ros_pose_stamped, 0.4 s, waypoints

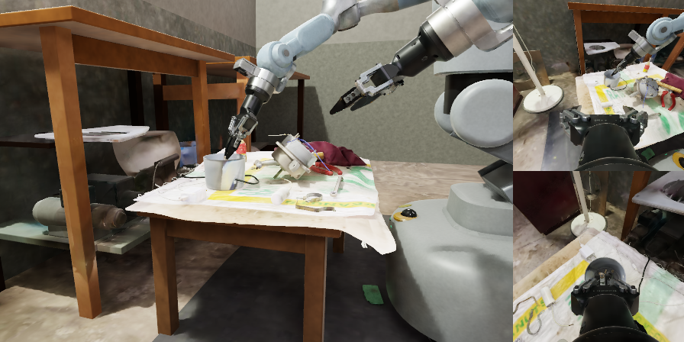R 587 157 86, 30 45 -84, 74 -66 -9, 12. L 291 324 204, 77 -23 -59, -27 -96 3, 104. Camera 237 983 230, 31 -93 -20, -95 -31 -1
right_pose: {position: {x: 0.5874, y: 0.1567, z: 0.0859}, orientation: {x: -0.881, y: -0.380, z: -0.238, w: 0.152}}
right_gripper: {position: 0.0122}
left_pose: {position: {x: 0.2912, y: 0.3244, z: 0.2042}, orientation: {x: 0.885, y: -0.114, z: 0.446, w: 0.074}}
left_gripper: {position: 0.1036}

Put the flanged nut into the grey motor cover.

right_pose: {position: {x: 0.6074, y: 0.1758, z: 0.0432}, orientation: {x: -0.882, y: -0.377, z: -0.240, w: 0.148}}
right_gripper: {position: 0.0000}
